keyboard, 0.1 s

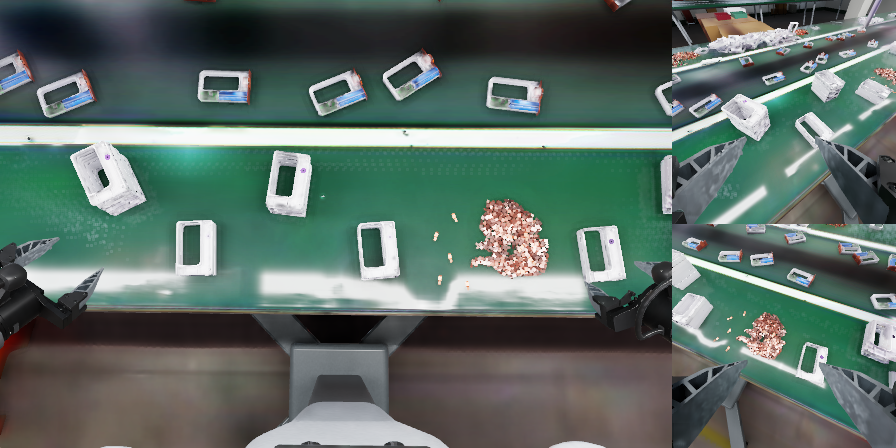R 414 819 74, -20 84 51, 93 0 36, 82. L -389 821 98, 40 65 64, 85 0 -53, 83. Camera 1000, 0 98 18, 100 0 0

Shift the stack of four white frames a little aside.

L> a1 f3 w9 k3 e8 j3
